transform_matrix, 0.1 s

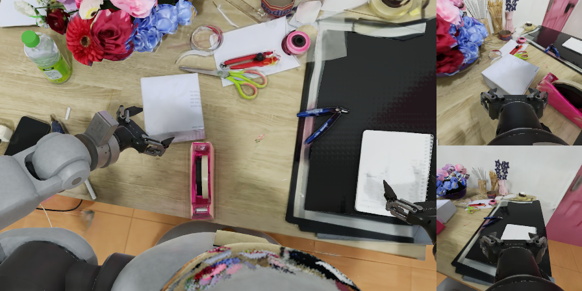R 289 -343 138, 77 21 -61, 26 -97 -1, 102. L 338 217 63, 56 -39 -73, -56 -83 1, 102. Camera 78 29 984, 24 4 -97, 17 -98 0
right matrix: 0.589 0.257 0.766 0.289 0.145 -0.966 0.212 -0.343 0.795 -0.013 -0.606 0.138; gripper: 0.102
left matrix: 0.610 -0.562 0.559 0.338 -0.409 -0.827 -0.386 0.217 0.679 0.007 -0.734 0.063; gripper: 0.102

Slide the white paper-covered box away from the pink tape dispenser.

left matrix: 0.609 -0.564 0.558 0.339 -0.410 -0.826 -0.387 0.213 0.679 0.006 -0.734 0.064
